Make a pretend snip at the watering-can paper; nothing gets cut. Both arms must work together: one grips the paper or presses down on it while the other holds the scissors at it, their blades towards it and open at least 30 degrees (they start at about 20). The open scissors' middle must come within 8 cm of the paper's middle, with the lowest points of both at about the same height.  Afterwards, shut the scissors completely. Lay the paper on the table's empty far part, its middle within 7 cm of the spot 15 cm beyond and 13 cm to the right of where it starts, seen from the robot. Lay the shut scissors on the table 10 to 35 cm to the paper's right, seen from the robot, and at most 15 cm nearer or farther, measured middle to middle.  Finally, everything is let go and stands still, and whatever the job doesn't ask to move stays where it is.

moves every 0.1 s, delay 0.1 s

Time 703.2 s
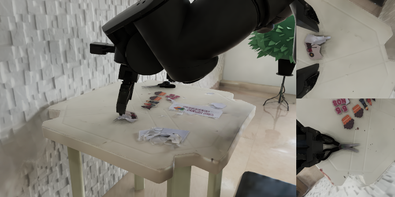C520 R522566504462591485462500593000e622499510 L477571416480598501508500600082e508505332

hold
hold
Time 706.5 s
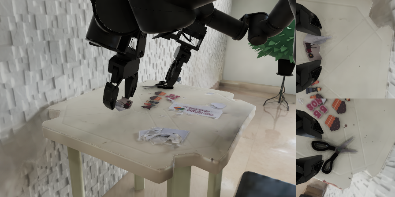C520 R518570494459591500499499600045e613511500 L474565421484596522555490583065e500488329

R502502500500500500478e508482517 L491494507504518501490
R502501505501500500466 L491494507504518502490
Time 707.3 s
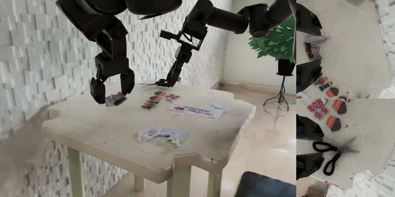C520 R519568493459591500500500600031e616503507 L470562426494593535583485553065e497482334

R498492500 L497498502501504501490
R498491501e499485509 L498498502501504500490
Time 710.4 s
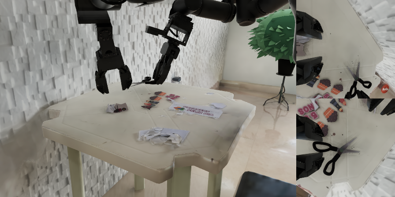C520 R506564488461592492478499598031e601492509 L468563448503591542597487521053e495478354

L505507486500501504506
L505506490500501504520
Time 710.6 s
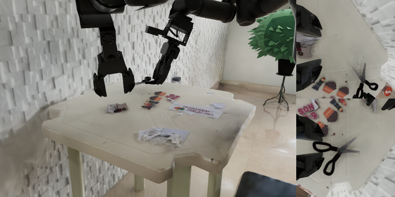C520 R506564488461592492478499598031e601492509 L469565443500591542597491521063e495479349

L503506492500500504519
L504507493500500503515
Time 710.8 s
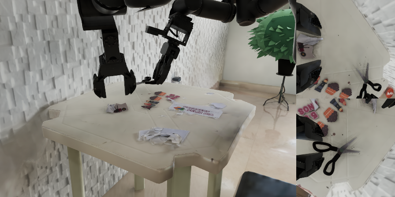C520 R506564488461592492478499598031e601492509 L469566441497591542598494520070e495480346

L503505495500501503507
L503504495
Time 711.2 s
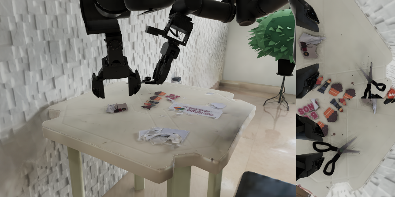C520 R506564488461592492478499598031e601492509 L470567439494591542598498520083e496481343

L503505496
L501502498
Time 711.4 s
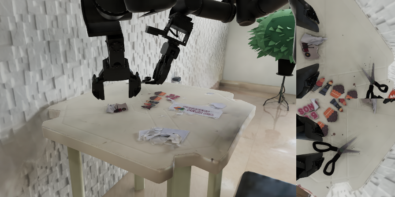C520 R506564488461592492478499598031e601492509 L470568438492590542598499520083e496482341

hold
hold
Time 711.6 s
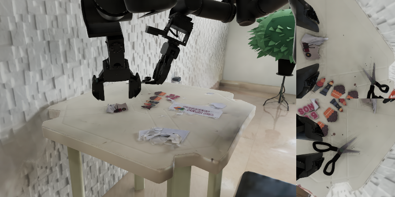C520 R506564488461592492478499598031e601492509 L470569438492590542598499520083e496482341

hold
L500507500
L500513499
L501515498499500501500
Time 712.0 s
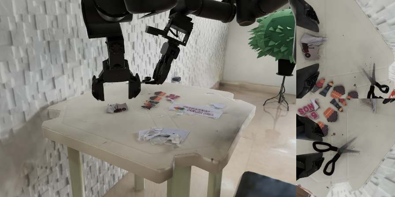C520 R506564488461592492478499598031e601492509 L470570438492590542598500520083e496483341

L502513499
L501510500
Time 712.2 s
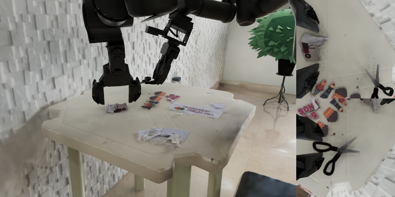C520 R506564488461592492478499598031e601492509 L470573438491590542598500520083e496484341

L500508499
L501502499499500500486
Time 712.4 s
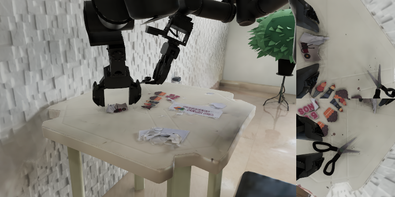C520 R506564488461592492478499598031e601492509 L470574437491591542598501520083e497484341

L502497499500500500486
L502495498500500500474
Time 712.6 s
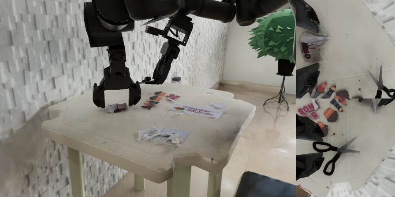C520 R506564488461592492478499598031e601492509 L470575437491591541598501520078e497484341

L500494498500499500480
L499496499500499500479
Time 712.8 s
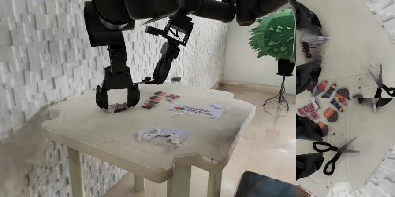C520 R506564488461592492478499598031e601492509 L471574437491591541598501520066e497484341

L500498500500500499481
L500498500500500500482
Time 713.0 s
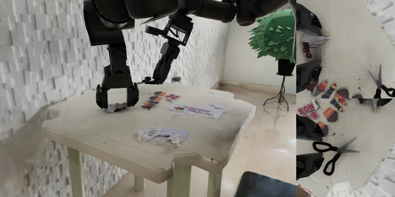C520 R506564488461592492478499598031e601492509 L471574436491591541598501520065e497484340

L499499500500500500482
hold
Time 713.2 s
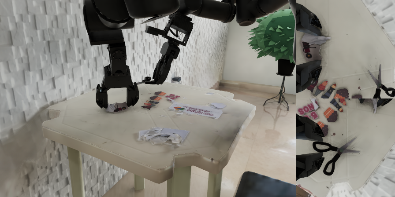C520 R506564488461592492478499598031e601492509 L471573436491591541598501520065e497484340

L500488500
L500477500
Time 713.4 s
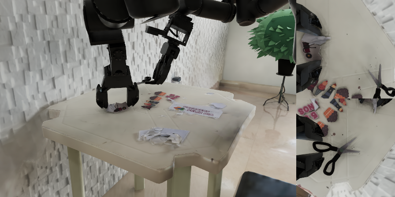C520 R506564488461592492478499598031e601492509 L471573436491591541598500520065e496483340

L498481502
L498493502
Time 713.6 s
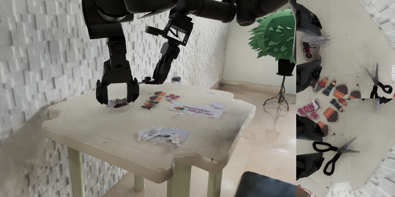C520 R506564488461592492478499598031e601492509 L471569436491591541598500520065e496482340

hold
hold
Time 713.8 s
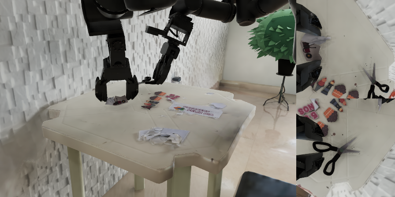C520 R506564488461592492478499598031e601492509 L470567437491591541598501520065e496481340

R497500494 L500494513502505498490
R495500488500498500490 L499487526503510497490
R494499486 L496486526503509498490
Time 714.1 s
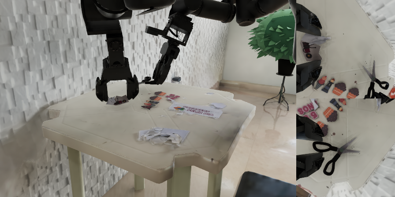C520 R505564487461592492478499598031e600492509 L471567439496590543599497515065e495480342

R494499487500498499490 L496490528504510498490
R492499485500497499490e487490498 L496495532505512497490
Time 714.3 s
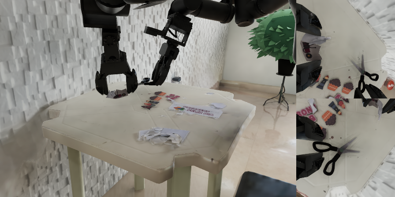C520 R505565485462592491476499597031e598492508 L471564445501589545600495508065e495479347

R490498483500497500490e487488499 L497497534506514496490
R490499488501497500490 L496499530505514496490
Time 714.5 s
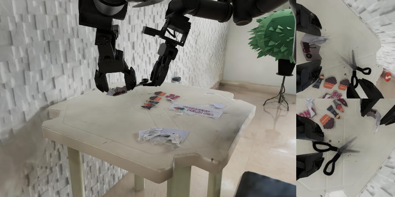C520 R503564481463592490474500597031e596491507 L471563452508587549600492498065e495478352

R490499487 L495502524505514496490
R490499487501498500490 L497502522505513496490
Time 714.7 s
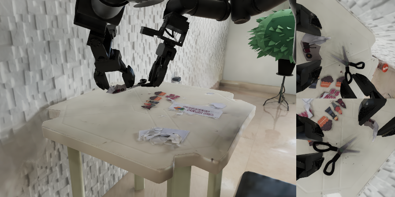C520 R501564479463592490473500596031e593489507 L470562458517584551598488487065e495478358

R494499492 L496503511502507498490
R494499493500498500490e492490499 L498503509503508498490
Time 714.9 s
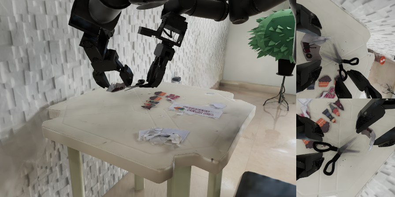C520 R500564476463592490471499596031e591489506 L470562462523582552597486479065e496479363

R492499493500497500490e490488499 L500503511504512496490
R493499495 L499504507502508498490
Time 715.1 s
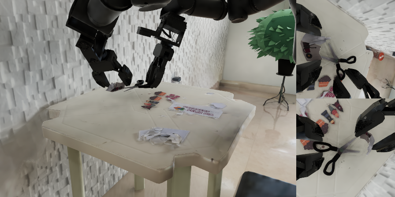C520 R499564475464593489470499595031e590488505 L470562464529580552595484472065e498480367

R493499495 L499504503e504507506
R494499494500499500490 L500501500
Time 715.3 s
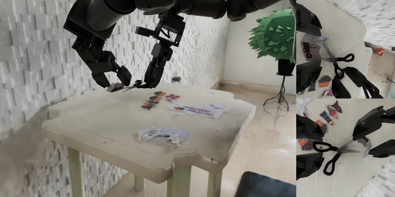C520 R497564474464593489469499595031e588487505 L469563465532580552593484467065e499481371

R493499494500498500490
R495499497e493490499
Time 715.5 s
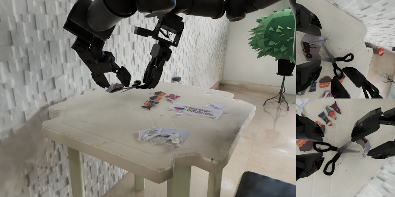C520 R496564473464593488468499595031e587486504 L469563465532580552593484467065e499482371

R495499497e493490499
R494499498501498500490
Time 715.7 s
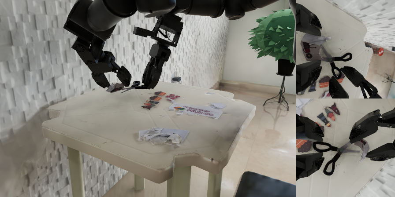C520 R496564472464593488467500594031e586485504 L469563465532580552593484467065e499482371

R493499496
R495499496
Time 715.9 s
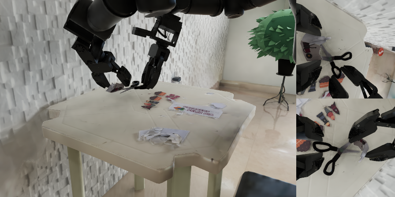C520 R495564471465593488466499594031e585484504 L469563465532580552593484467065e499482371

R497499499
R498499500
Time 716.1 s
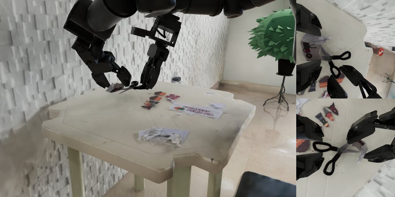C520 R494564471465593488465499594031e584484503 L470563465532579552593484467065e499482371

R498499499
R498499499
R498499499
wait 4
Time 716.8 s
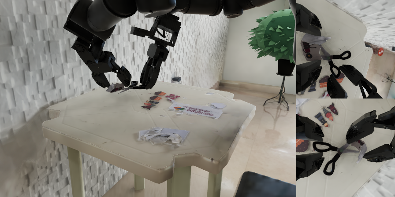C520 R494564471465593488465499594031e584483503 L470563465532579552593484467065e499482371

R510500511
R521501522
R524502526
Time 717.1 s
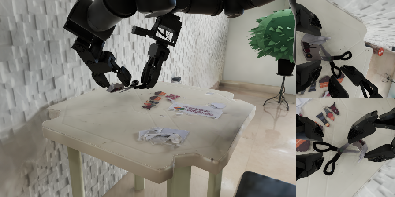C520 R496564473464593488465499594031e586483505 L470563465532579552593484467065e499482371

R522503523499500501490
R520504525
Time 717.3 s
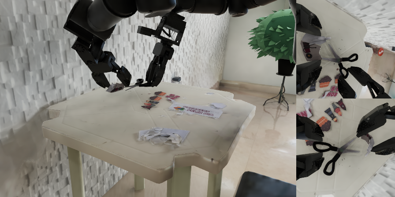C520 R500564479464592488466499594031e592482509 L470563465532579552593484467065e499482371

R516504521
R514505518499500501490 L499508500498500504490
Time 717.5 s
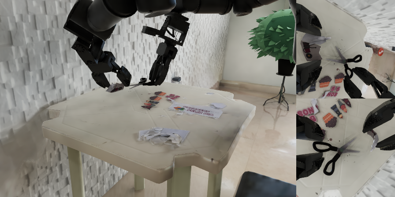C520 R504564485463592488466499594031e597482511 L470563465532579552593484467065e499482371

R514506521 L499516499495500508490
R516511526 L500518499494500509490
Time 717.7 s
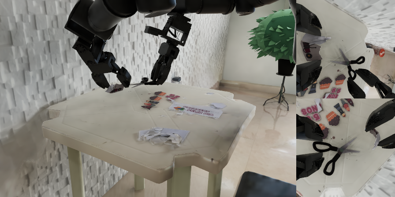C520 R506565488462591487466499594031e601481513 L469565465528582550594487468065e499482371

R513512518 L501515500494501509490
R508513511 L500511501494501509490
